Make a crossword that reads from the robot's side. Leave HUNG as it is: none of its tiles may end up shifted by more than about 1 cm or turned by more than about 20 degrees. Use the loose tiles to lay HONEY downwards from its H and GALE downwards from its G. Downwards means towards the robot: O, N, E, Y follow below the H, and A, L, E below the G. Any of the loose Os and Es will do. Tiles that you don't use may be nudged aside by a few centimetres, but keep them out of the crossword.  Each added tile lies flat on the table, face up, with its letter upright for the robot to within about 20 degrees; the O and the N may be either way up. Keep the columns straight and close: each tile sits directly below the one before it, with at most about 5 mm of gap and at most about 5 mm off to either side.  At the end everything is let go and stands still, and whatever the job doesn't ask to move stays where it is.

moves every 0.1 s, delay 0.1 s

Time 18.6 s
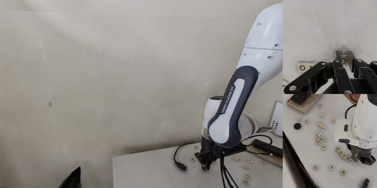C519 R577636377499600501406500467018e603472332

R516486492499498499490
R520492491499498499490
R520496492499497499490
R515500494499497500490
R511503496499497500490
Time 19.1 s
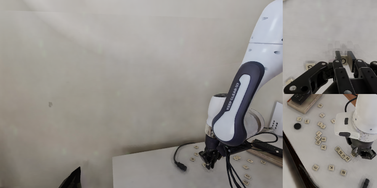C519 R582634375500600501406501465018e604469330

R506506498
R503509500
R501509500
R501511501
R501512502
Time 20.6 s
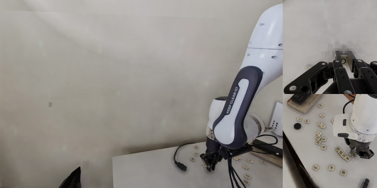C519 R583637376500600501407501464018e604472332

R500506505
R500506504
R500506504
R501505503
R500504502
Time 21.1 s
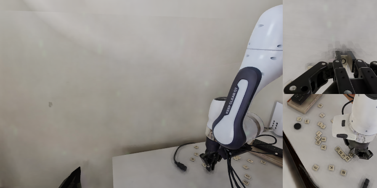C519 R583638377500600501407501464018e605473333

hold
R498500499
R497499498
R498498498
R499498498
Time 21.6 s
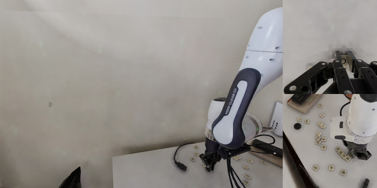C519 R583639377500600500407500463018e605474334

R500498499
R501498499
R501498499
R501498499
R501498499
R501498499
R501498499
R500498499
R500498499
R500498499
R500498499
R500498499
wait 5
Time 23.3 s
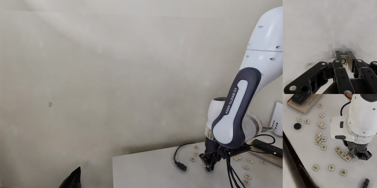C519 R583639377500600500407500464018e605474334

hold
hold
hold
R500500500500500500521
R500499500500500500521
R500498500500500500521
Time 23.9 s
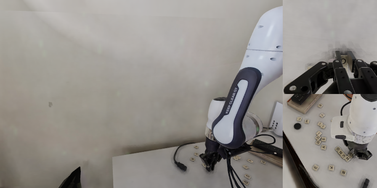C519 R583638377500600500407500464026e605473334

R500498500500500500512
R501491498
R501485497
R493481507500492500500
R484480517500485500500
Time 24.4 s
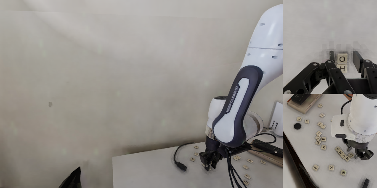C519 R582635377500600500408500461038e606471332

R475485528500480500500
R471492535500479500500
R472500537500481501500
R480505529500486501500
R483512526499484501500
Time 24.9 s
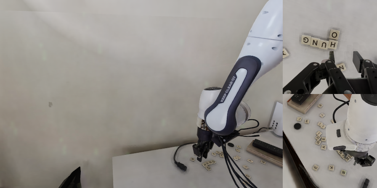C519 R573629386501600501417501445038e606470331

R485517523499481501500
R487518521499483501500
R490521518499481501500
R492523515499478501500
R494524512499482501500
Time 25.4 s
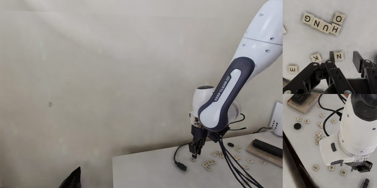C519 R570631390501600501431501427038e606473334

R495524510499488502500
R496520508499493502500
R496519508500495502500
R496518508500496502500
R495517508500497502500
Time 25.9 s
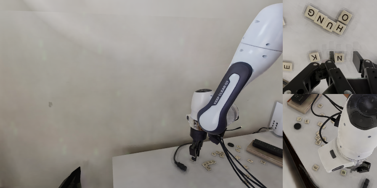C519 R570634390501600500436501423038e606476336

R495517508500497502500
R495516509500497502500
R495516508501497502500
R496515508501497502500
R496515508501497502500
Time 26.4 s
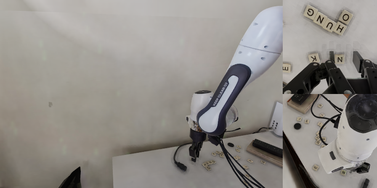C519 R570636390502600500436501423038e606477336

R495514509501497502500
R495513509501497502500
R495513509501497502500
R496512508501497502500
R496511507501498502500
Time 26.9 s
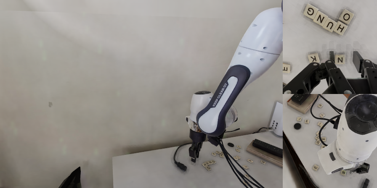C519 R570637391501600500437501423038e606478337

R497509505
R499505504
R499501502
hold
R499498499
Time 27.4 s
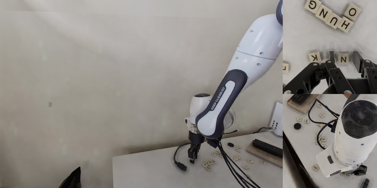C519 R569639393500600501438501422038e605481338

R499498498
R500498498
R500498498
R501499498
R501499498
R501499498
R500499498
R500499498
R501499498
R501499498
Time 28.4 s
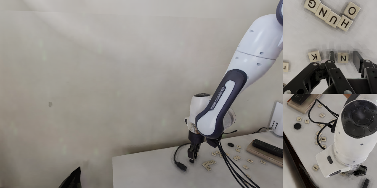C519 R569639392500600500437500422038e605481338

R501499498
R501499499
R501498499
R501498499
R501498500
R501498500500500500462
R500498500500500500462
R500498500500500500465
R500499499500500500475
R500499499500500500483
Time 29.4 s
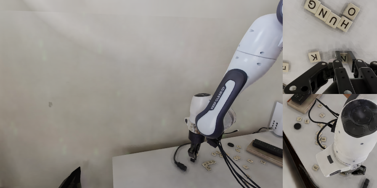C519 R569639392500600500437500422018e606479338

R500500500500500500483
R500500500500500500483
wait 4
R500490499
R501481498
R507477489500506500490
R514477481499512500490
R523484470499515499490
R528490463500517499490
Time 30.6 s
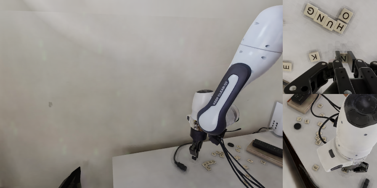C519 R572633387499600500431499427018e607474335

R529495463500516499490
R530497462501518499490
R528496464501519499490
R522495473501516499490
R517497479501517499490
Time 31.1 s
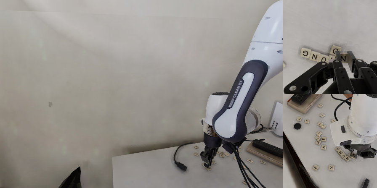C519 R581633375499600499420498440018e609469332

R513498484501518499490
R509502490501521498490
R506505494501522498490
R502508499502516498490
R499511503502510499490
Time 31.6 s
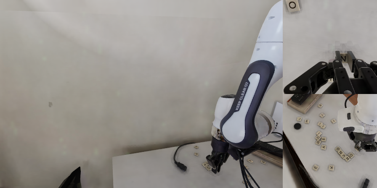C519 R585634370499600499409498458018e608468331

R499511504502506499490
R499513505501504499490
R499515505501504499490
R498514507501503499490
R497514509501503499490
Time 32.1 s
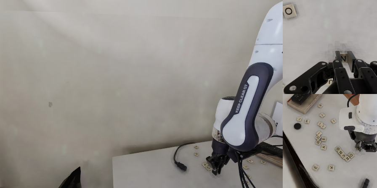C519 R586636369499600499408499461018e607469332

R496512511501503499490
R495511514501503499490
R495510514501503499490
R495509514501503499490
R496509513501503499490
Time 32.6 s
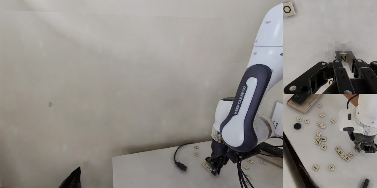C519 R585636370498600500408499461018e607470332

R496509512501503498490
R497509511500503498490
R497510509500503498490
R497510508500503498490
R498509508500503498490
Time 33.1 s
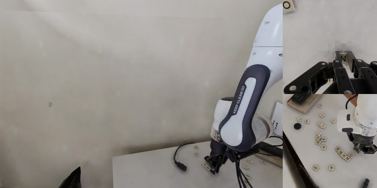C519 R585636371498600500408499462018e606471332

R498509508
R498508507
R498506504
R499504502
hold
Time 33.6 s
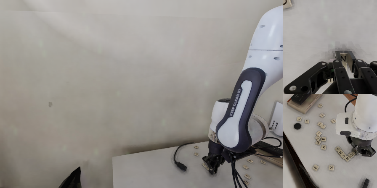C519 R584639373500600501407500464018e605472333

hold
R501498499
R501498499
R501498498
R501498499
R501498499
R501498499
R501498499
R501498499
R501498499
R501498499
R501498499
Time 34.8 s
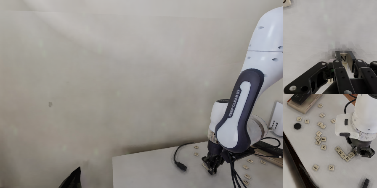C519 R584639373500600500407500464018e605473333

R501498499
R501498499
R501498499
R500498498
R500498498
R499499499
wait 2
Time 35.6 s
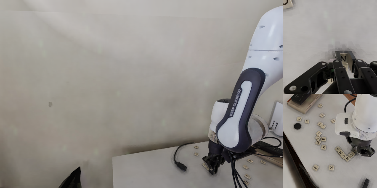C519 R584639373500600500407500464018e605473333

hold
hold
R499500499500500501521
R499499499500500501521
R499498500500500501520
R499497500500500500512
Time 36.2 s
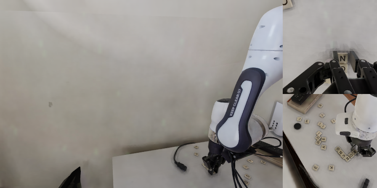C519 R584638373500600500407500464035e605472333

R500490499
R501483497
R500480504500507500500
R500479511500515500500
R499485523500522500500
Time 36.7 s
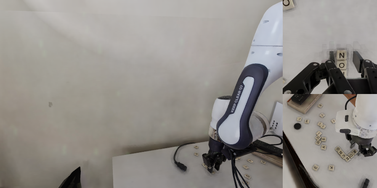C519 R584634374500600501405500468038e606469331

R499491533500525500500
R497497542500527500500
R496502548500527500500
R495505550500527500500
R495510551500527500500
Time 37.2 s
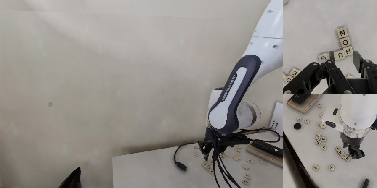C519 R584628388500600500400500504038e607469331

R494513551500527500500
R494515551500527500500
R493516551500527500500
R492516551500527500500
R492516538500519499500
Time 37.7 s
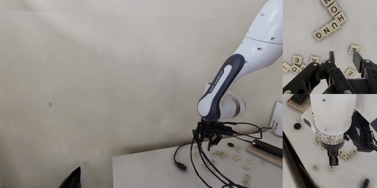C519 R584628402499600500406499534038e606473333

R492516536500519499500
R492516533500520499500
R493515528500517500500
R493516524501518500500
R494518520501521500500
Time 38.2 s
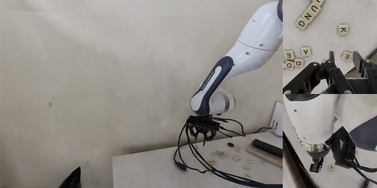C519 R583629412500600500416500555038e603478336

R495521516500524499500
R495523514500526499500
R495524512500519499500
R495524510501511500500
R495521508501505500500
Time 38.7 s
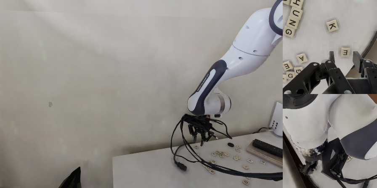C519 R582632414500600500433500574038e601482336

R496520507
R496519508
R496518508
R496518508
R496517508
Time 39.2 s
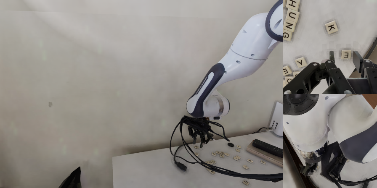C519 R582634414500600499434501575038e600484337

R496516508
R496516508
R496515508
R496514508
R496514508
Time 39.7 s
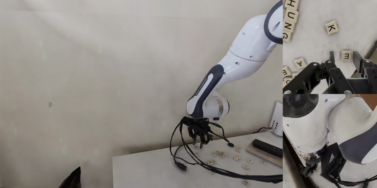C519 R582636415500600499434501575038e599486338

R496513508
R497512507
R498509505
R499505504
R500501502
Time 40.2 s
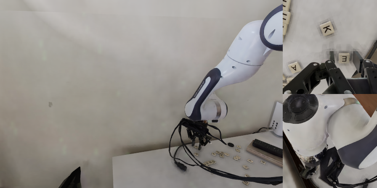C519 R581639416500600500435500576038e598489338

R501498501
R502497500
R502498499
R501498498
R500498498
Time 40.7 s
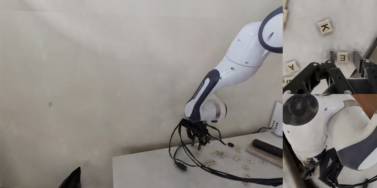C519 R581639417500600501435500576038e598489338

R500498498
R500498498
R500498498
R500498498
R500498498
R500498498
R500498498
R500498498
R500498497
R500499497
R500499497
R500499498
hold
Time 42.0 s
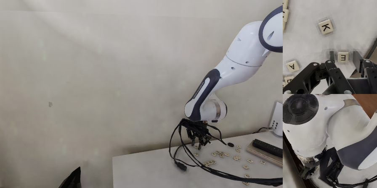C519 R581639416500600501435500576038e598489338

hold
hold
hold
hold
hold
R500501500
R500502500
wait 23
R500500501500500500462
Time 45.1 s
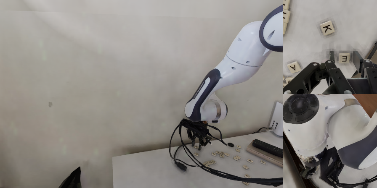C519 R581639416500600500435500576036e598489338

R500500501500500500462
R500500501500500500465
R500500501500500500475
R500500501500500500483
R500500501500500500483
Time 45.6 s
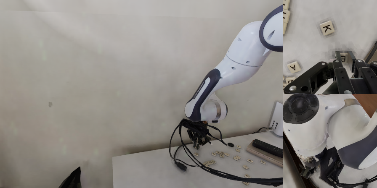C519 R581639416500600500435500576018e598488338

R500500501500500500483
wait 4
R500491498
R501481497
R502477489500492500490
R503474481499484499490
R506477464499478499490
R507482450499475499490
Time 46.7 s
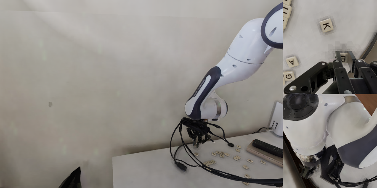C519 R581636416500600501426499568018e599486337

R506486455499482499490
R508487450499481499490
R509487448499479499490
R508487458500484500490
R509486454500482500490
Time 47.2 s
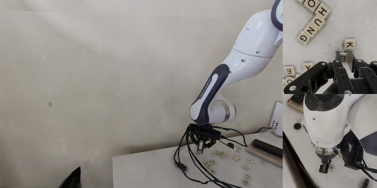C519 R582636402500600501412500547018e600479335

R509486451500479500490
R509486459499483500490
R509486454499482500490
R509486451500479500490
R508486460500484500490
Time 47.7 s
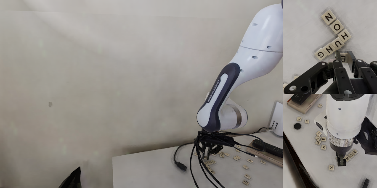C519 R584635388500600500403499523018e603474333

R509486455500482499490
R509486452500479499490
R508486461500483500490
R508486459500482500490
R508486461500480500490
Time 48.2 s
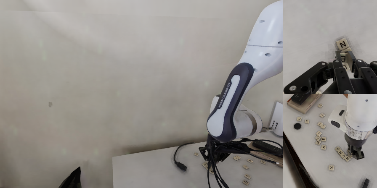C519 R585635376500600500400500504018e604471331

R508486468500484500490
R507489472500482500490
R506491476500479500490
R506494481500476500490
R505496484500474500490
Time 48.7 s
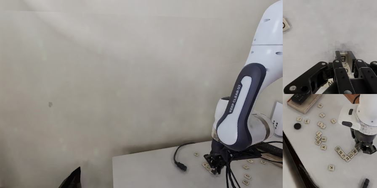C519 R586636368500600500402500479018e605469330

R504499488500481500490
R504502491500489500490
R503502493501495500490
R503504494
R503506494
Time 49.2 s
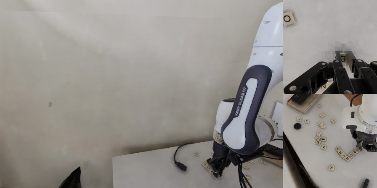C519 R586637367500600500407500464018e605470331

R502505496
R501504497
R500502500
R499500502
R499499503
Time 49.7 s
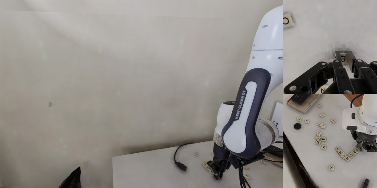C519 R586639367500600500407500464018e605471332

R499499503
R500499502
R500500501
hold
hold
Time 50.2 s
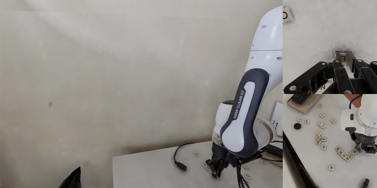C519 R586639368499600501407500464018e604472332

R502499498
R502499498
R502499498
R503499498
R503499498
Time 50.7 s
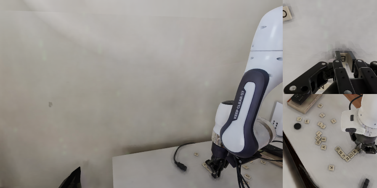C519 R585639368499600501407500463018e604472332

R503499498
R502499498
R501498499
R500498499
R500498499
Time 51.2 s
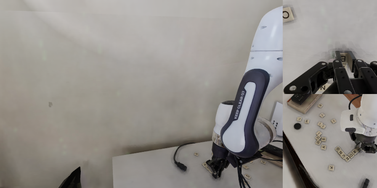C519 R586639368500600501407500463018e604472332

R500498499
R500498499
R500498499
R500498499
R500498499
R500498499
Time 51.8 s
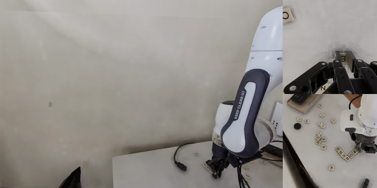C519 R586639368500600501407500463018e604472332

R500498499
R500498499
hold
hold
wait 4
R500500501500500500521
